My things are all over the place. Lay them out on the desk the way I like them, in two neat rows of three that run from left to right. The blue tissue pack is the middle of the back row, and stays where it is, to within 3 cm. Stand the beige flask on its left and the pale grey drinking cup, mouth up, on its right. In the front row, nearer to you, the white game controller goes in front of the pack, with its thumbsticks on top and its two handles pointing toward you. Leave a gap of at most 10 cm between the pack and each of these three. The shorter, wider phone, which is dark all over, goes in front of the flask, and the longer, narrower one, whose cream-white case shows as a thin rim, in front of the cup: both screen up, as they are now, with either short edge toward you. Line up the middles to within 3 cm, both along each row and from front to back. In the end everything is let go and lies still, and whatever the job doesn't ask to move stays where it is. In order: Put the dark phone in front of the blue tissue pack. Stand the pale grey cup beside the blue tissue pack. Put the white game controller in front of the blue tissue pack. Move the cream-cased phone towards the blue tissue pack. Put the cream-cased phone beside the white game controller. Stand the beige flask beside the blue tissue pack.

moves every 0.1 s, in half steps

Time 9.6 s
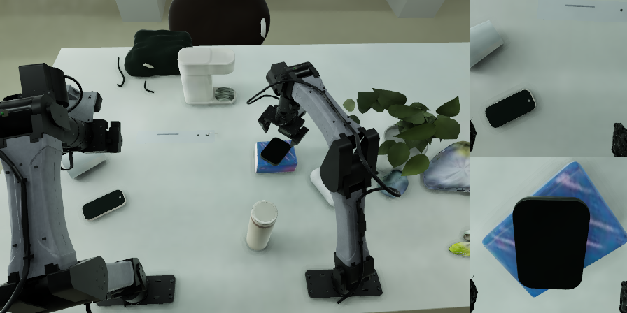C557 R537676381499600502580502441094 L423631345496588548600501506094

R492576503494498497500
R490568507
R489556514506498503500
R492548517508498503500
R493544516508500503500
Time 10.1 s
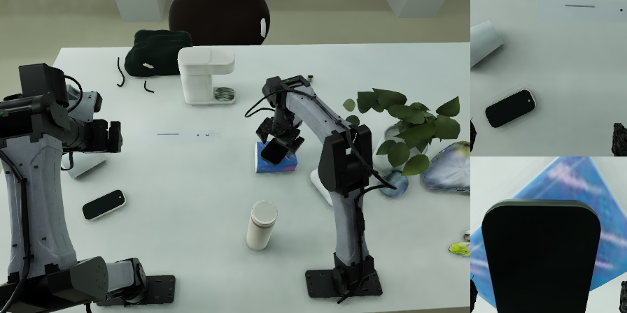C557 R537687380501600497581497441094 L423631345496588548600501506094

R493528516508500503500
R493522516510500504500
R493520513507500504500
R494520508506498503500
R493514510507498504500
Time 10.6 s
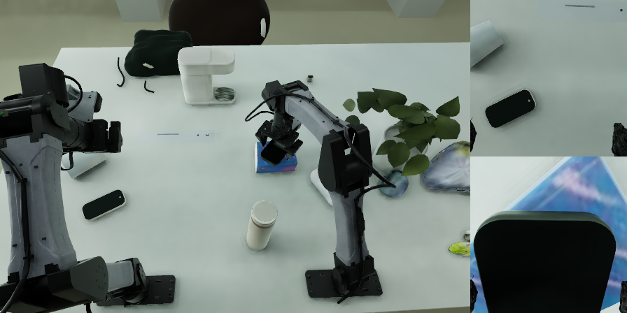C557 R537691381501600498581498441094 L423631345496588548600501506094

R494516508506498503500
R497510503
R500500497501500501500
hold
hold
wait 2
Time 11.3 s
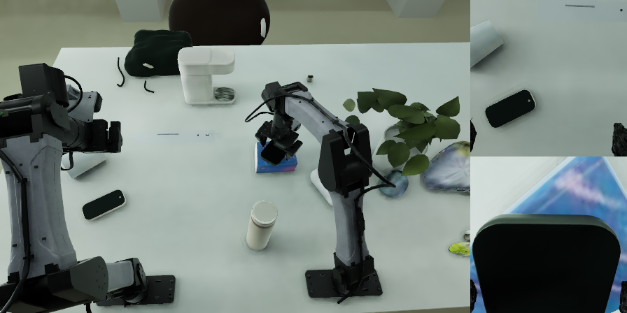C557 R537692381501600498581499441094 L423631345496588548600501506094

R500500497501500501460
R500498497501500501460
R501500493499500501460
R501500493499500501460
R501500493499500501460
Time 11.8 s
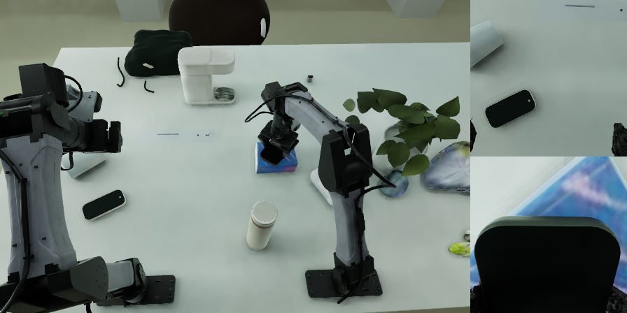C557 R537692381500600500581500441071 L423631345496588548600501506094

R501498493499500501460
R501480493
R501460493497500500490
R501432493
R501404493
R501394493506500503490
